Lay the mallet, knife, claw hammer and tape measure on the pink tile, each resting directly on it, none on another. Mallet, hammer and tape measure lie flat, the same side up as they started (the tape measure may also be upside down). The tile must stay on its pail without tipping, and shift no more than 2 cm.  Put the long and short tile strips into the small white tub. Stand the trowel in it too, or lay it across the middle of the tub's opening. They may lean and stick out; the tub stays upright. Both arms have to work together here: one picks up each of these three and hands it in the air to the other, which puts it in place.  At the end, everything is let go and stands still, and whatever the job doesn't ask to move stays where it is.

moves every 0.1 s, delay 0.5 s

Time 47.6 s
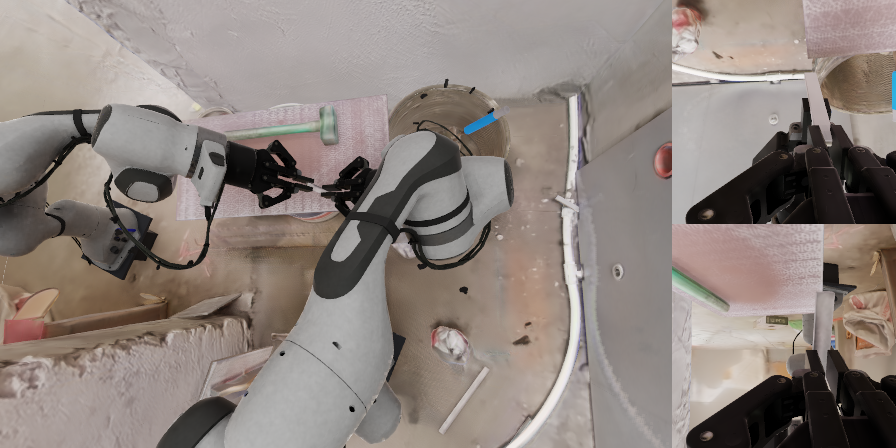C575 R459668295413547513485500401012e456593194 L454659296570570490515500599012e294605297

L501500502
hold
R498500499
R498499499
R498499499
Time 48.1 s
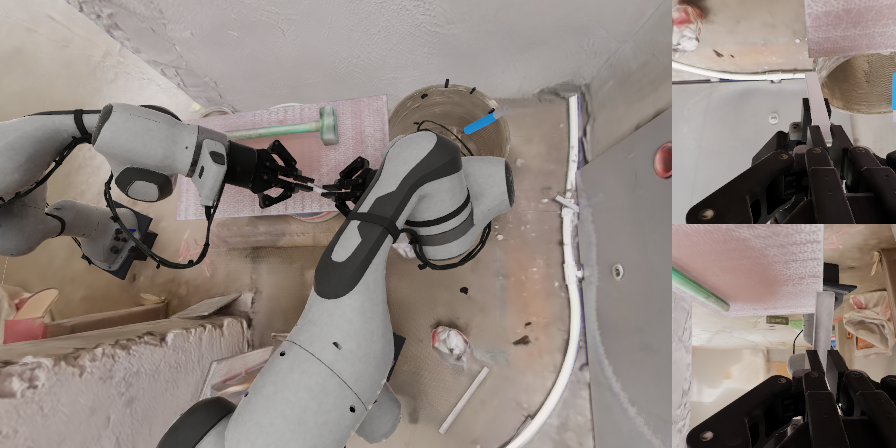C575 R459668295413547513485500401011e456593194 L455659296571570489514501599012e294605297

R498499499
R498499499
R498499499
R498500499
R498500499
R498500499
R498500499
R498500499
R498500499
R498500499
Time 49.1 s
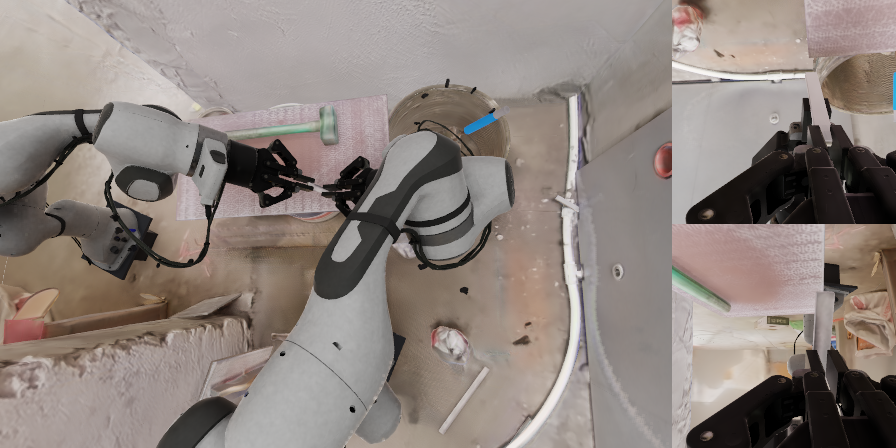C575 R459668295413548514485500401011e456593194 L455659296570570489515501599012e294605297

R498500499500500501527
R498500499500500501527
R498500499500500501526
R500500500499501501517 L499500498
R503500501500502500508 L498501495
R505499502 L497501493
R505499502 L497500493
R505499502 L497500493
R505499503 L497500494
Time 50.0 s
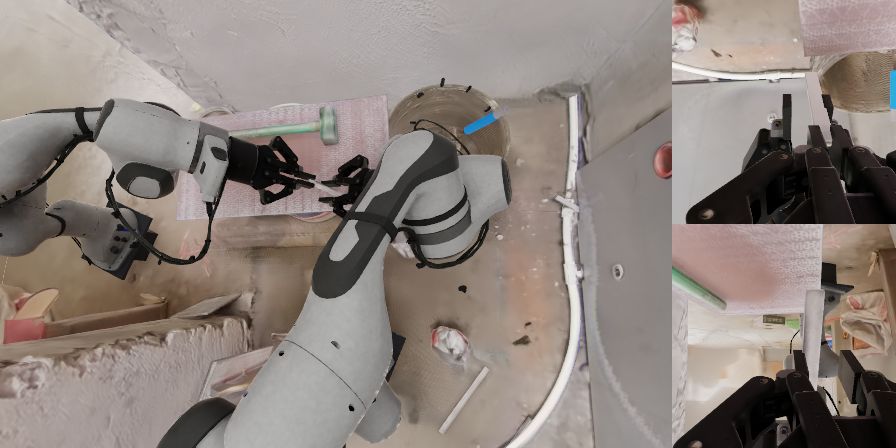C575 R458668295412547512487500401039e457593194 L455658298571570489515500599012e294605298

R505499503 L497500496
R504499503 L497500498
R502500503 L497500500
R501500502 L497500500
R500500502 L497500500
R509496501 L497500501
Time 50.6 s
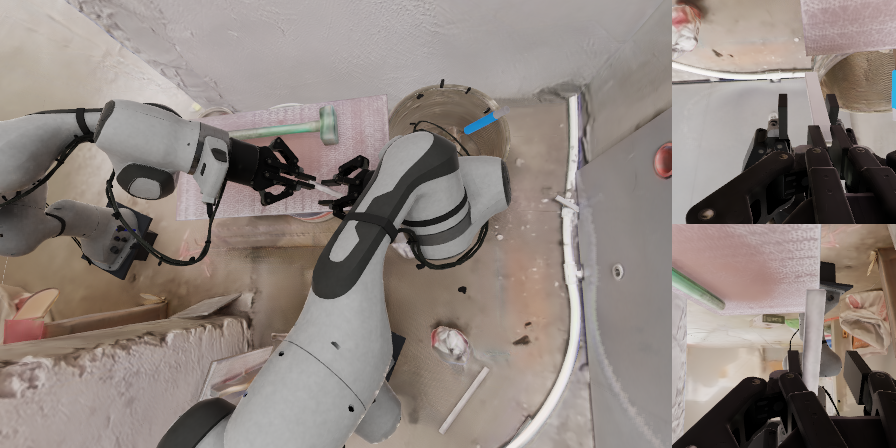C575 R458668295413547512486500401039e456593193 L455659296571570489515500599012e294605297

R517491500 L497500501
R526486498 L484501507
R531483496 L471501513
R531494483496499500500 L464501518501500501490
R530506472493500500500 L461499519
R527515466492501500500 L463499517
R525521462492502500500 L464499515500501501490
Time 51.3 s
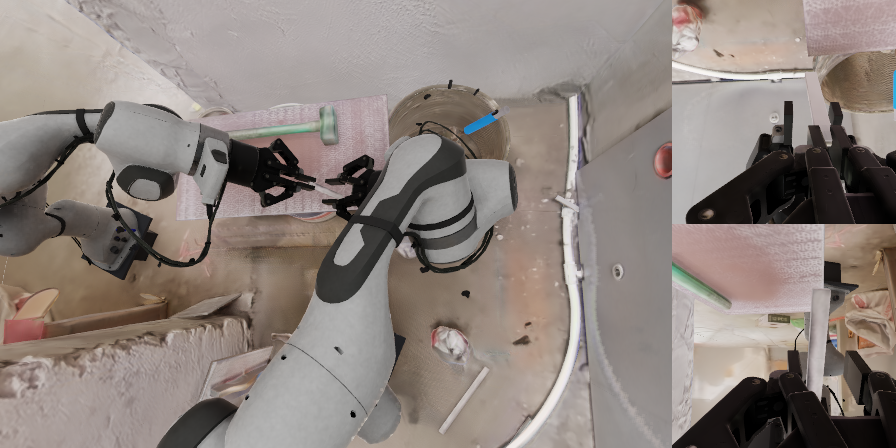C575 R462666295413547516482502402039e456593193 L455659296570570489515501599012e293604298

R523523458492502500500 L465501514
R520522458492502499500 L467501513
R520522456493502499500 L467501514
R520521455493502499500 L467500514501502500490
R519521456494502499500 L468499514
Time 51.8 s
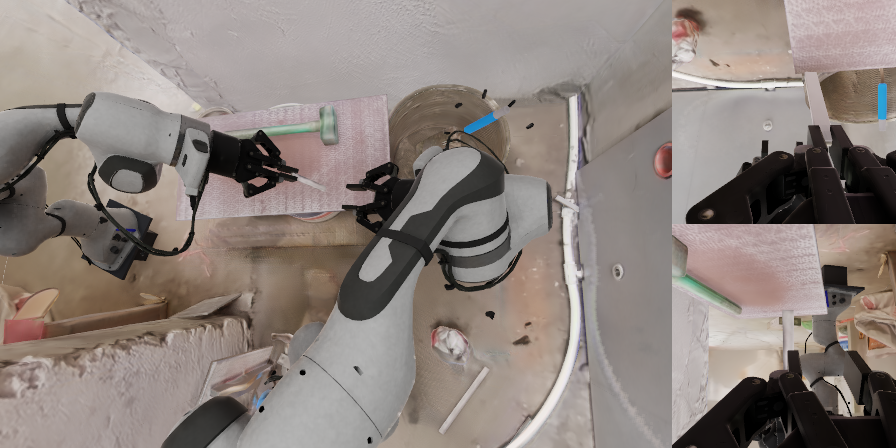C575 R473667289414548520477499403039e457593192 L444659303569572490513501599012e285600299

R519521456494502499500 L468499514501502500490
R520522456494502499500 L467499514
R519521457494502499500 L468499513501502501490
R520522457493503498500 L467500514
R520524457492505498500 L467499514
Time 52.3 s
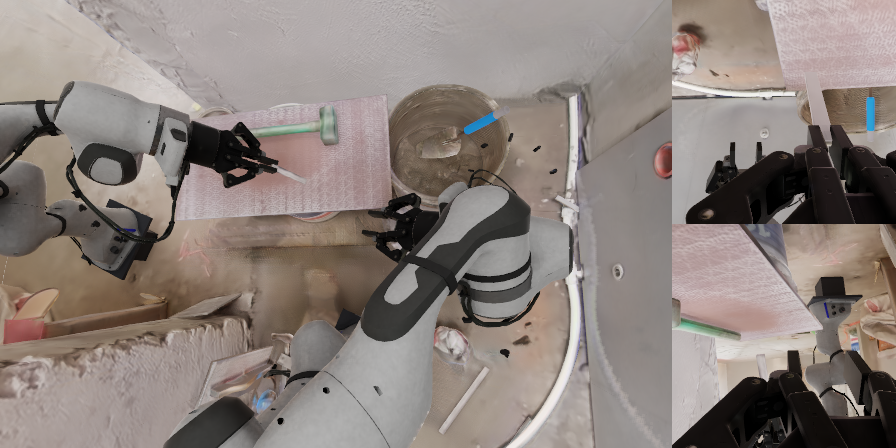C575 R482675276416550522469490406039e456593191 L433660308568573490513501599012e276596299

R520524459492505497500 L467500513
R520526460490507496500 L466500514501502502490
R521528460488509495500 L464500515
R519527463488509495500 L467499514
R518528463486511495500 L464499516
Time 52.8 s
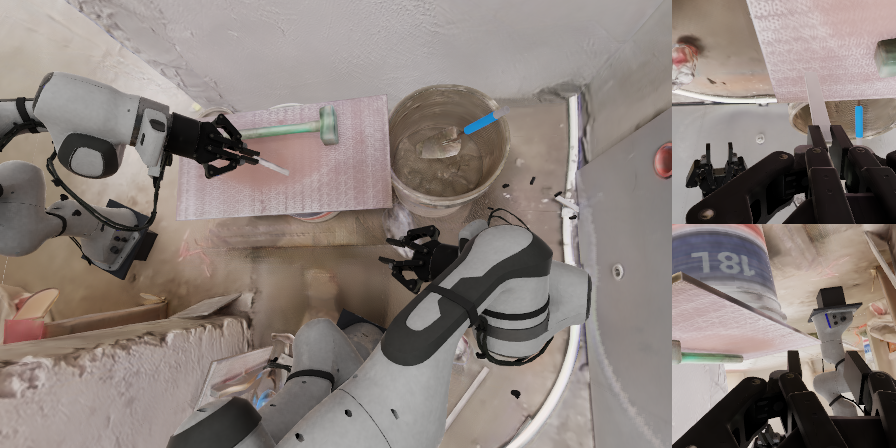C575 R490683263418552525461483409039e456593190 L422660314568573491513501599012e267594299

R518529462484513495500 L462499516500503502490
R514524467486511495500 L467499513500503502490
R515524466486511495500 L466498514
R516525464485512495500 L465498514
R514522468486510495500 L470498512
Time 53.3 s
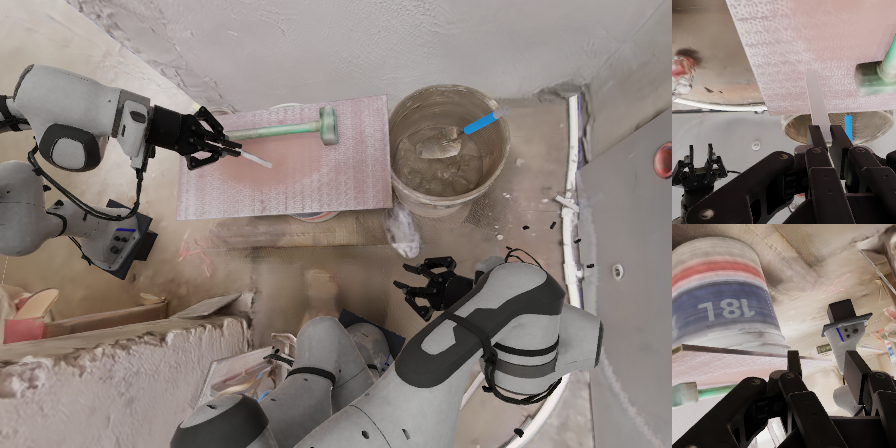C575 R498692250424558529449474418039e454594190 L412661319567574492512500599012e258592299

R515524466486511495500 L467498513500502501490
R516526464484512495500 L465498514
R514522468486510496500 L470498512
R514523466486511496500 L467498514500503502490
R516525463485512495500 L465499515500503502490
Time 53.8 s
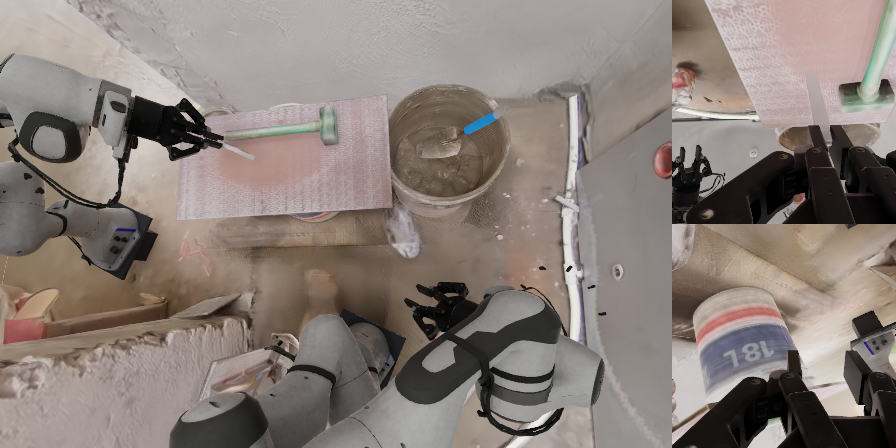C575 R503701240432566532435465433039e452594191 L400661325565575492512500599012e248592299

R514522467486510496500 L470498513
R515524465486511496500 L468499515
R516526463484512496500 L466499516
R514523467486510497500 L470500514501502501490
R515525465486511497500 L468500515502502501490
